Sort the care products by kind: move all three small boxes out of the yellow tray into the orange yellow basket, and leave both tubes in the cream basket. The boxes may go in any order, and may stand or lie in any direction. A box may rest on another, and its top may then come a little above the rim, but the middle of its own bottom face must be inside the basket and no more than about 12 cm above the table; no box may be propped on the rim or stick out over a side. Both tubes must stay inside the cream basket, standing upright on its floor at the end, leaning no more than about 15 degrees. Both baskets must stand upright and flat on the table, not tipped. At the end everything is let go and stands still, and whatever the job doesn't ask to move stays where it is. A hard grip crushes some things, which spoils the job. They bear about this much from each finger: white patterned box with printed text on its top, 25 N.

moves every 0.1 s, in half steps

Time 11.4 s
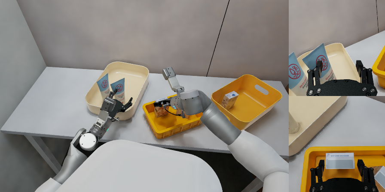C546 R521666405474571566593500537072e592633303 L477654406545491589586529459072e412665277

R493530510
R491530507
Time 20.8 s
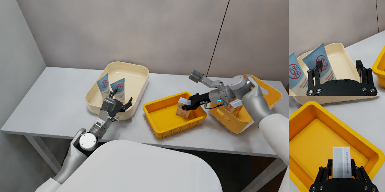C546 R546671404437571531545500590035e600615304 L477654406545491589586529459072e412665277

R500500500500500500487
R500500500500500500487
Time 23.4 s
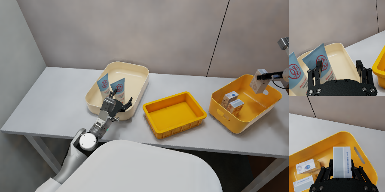C546 R632641418492571570599500511031e608603298 L477654406545491589586529459072e412665277

R497496503
R496496501
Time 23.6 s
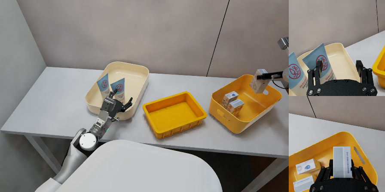C546 R632641418492571570599500512031e608603298 L477654406545491589586529459072e412665277

R496496501
hold
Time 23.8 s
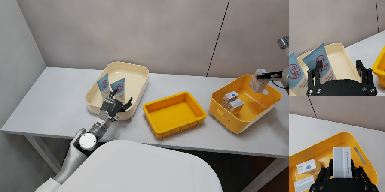C546 R632641418492571570599500512031e608603298 L477654406545491589586529459072e412665277

hold
hold
R502528499
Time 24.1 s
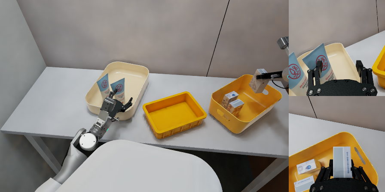C546 R632641419492571570599500512031e608604298 L477654406545491589586529459072e412665277

R502560499
R501600498
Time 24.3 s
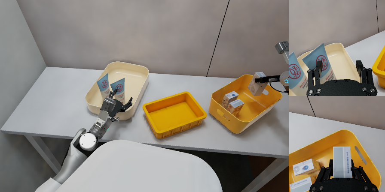C546 R632646419492570571599500512031e608606297 L477654406545491589586529459072e412665277

R499614498
R497608497
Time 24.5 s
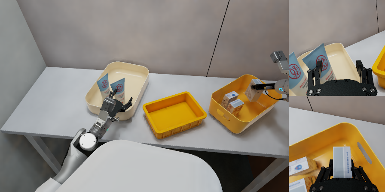C546 R632659419492570571599500512031e607611297 L477654406545491589586529459072e412665277

R497592497
R498562499
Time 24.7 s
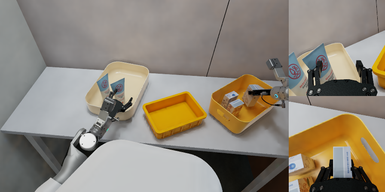C546 R632667418492571570599500512031e606614298 L477654406545491589586529459072e412665277

R499544498
R498520501500500500529
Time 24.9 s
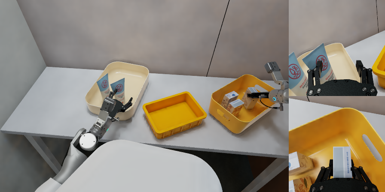C546 R633670418492571570599500512035e606615298 L477654406545491589586529459072e412665277

R496510501500500500529
R496504501500500500521
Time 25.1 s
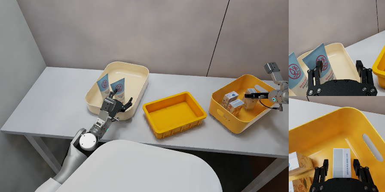C546 R632670419492571570599500511057e606615298 L477654406545491589586529459072e412665277

R498504499500500500505
R498504499
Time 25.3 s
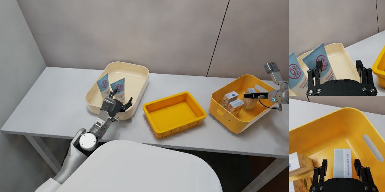C546 R632670419492570571599500511059e606615298 L477654406545491589586529459072e412665277

R499506498
hold
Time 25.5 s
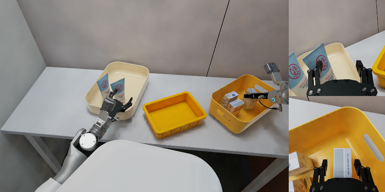C546 R632671418492570570599500511059e606615298 L477654406545491589586529459072e412665277

hold
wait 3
R500474494
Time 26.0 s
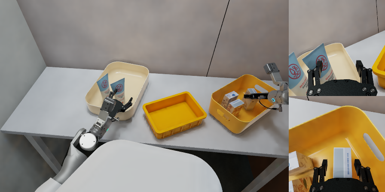C546 R632671418492571570599500511059e606615297 L477654406545491589586529459072e412665277

R501446487
R506412469
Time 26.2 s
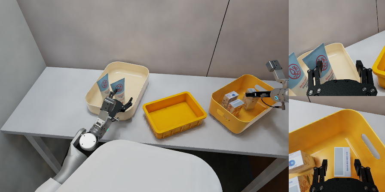C546 R632665416492571570599500511059e609614294 L477654406545491589586529459072e412665277

R504396455
R508408454502498499513
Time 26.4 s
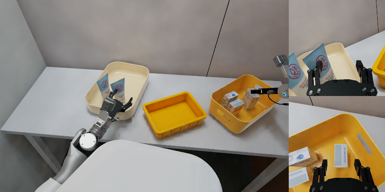C546 R633655411492571570599500511061e614611288 L477654406545491589586529459072e412665277

R504428462502498499513
R502462477502500499508
